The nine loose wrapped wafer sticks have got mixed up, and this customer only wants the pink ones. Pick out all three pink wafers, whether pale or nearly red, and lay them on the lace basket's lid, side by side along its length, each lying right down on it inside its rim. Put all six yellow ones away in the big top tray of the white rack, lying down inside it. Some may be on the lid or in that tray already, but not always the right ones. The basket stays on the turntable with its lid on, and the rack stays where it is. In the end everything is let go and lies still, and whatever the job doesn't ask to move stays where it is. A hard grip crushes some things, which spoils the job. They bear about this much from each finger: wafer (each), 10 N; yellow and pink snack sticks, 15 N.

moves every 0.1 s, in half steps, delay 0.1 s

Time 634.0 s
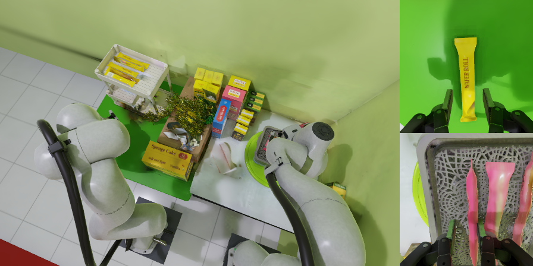C569 R596737313499600500539500592036e555616215 L372780352501600500568499427049e426631294

R495402481 L491532505
R490404463 L491530507
R486410450 L489530507
R485434454 L489526507
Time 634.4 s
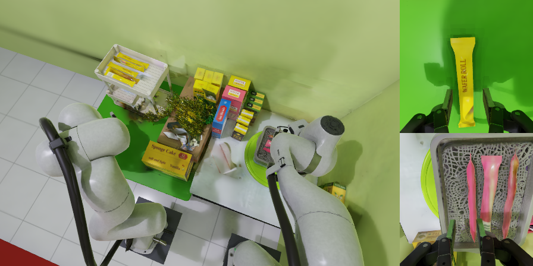C569 R597724311501600499540500592036e550615209 L373783351501600500568499427049e425632296

R484442448 L489528507
R482448441 L490530509
R481450431502498506500 L488526509
R482452428 L489522511
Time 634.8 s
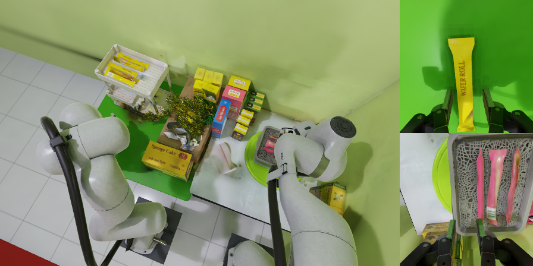C569 R597714305501600499540501592036e544616202 L373785351501600500568499427049e425633297

R482464441 L487518512
R481470447503496503500 L487514512
R479478454503496503500 L489514511
R480482458502496506500 L489512511
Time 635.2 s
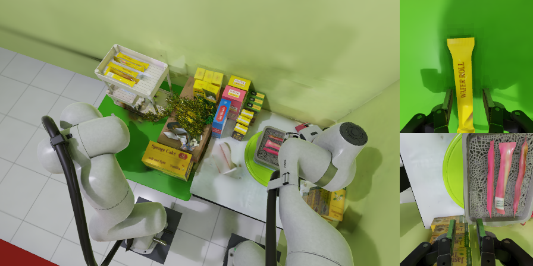C569 R597707298501600498540501591036e539617195 L373786351501600500568499427049e424634298

R481484462504496505500 L491512511
R483490467504496505500 L492510508
R482492472504496505500e485510467 L495506505
R480494474504496505500e488510470
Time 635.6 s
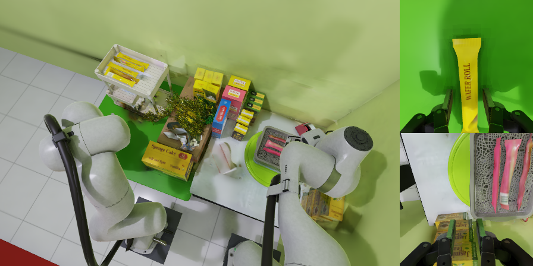C569 R597704294502600498540501591036e537619191 L372788352500600500568499427049e424635299

R483494476502496506500
R485494475 L501496498
R487494475 L503496497
R488498478 L503496497
